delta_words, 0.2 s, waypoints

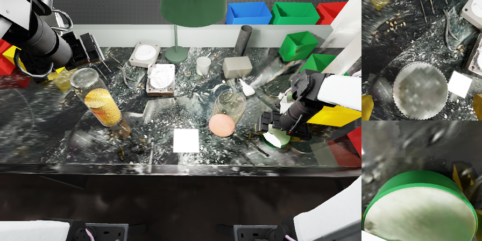R 326 542 252, 1 100 -1, 97 -1 -25, 94. L -262 298 325, -18 85 49, 90 -6 44, 94. Camera 559, -1 87 49, 100 1 0

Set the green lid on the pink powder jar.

R right 0 tipaway 0 close 40 L right 0 open 1
